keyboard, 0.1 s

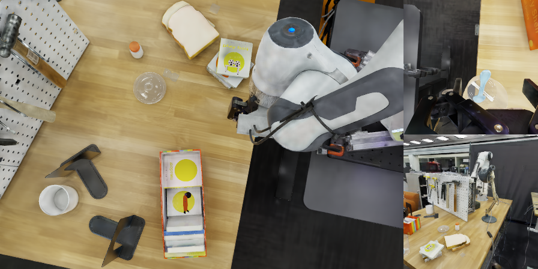R 130 906 136, -3 95 -31, -99 2 14, 87. Camera 1063, 0 99 13, 100 0 0

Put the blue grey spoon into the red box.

> d1 f3 s1
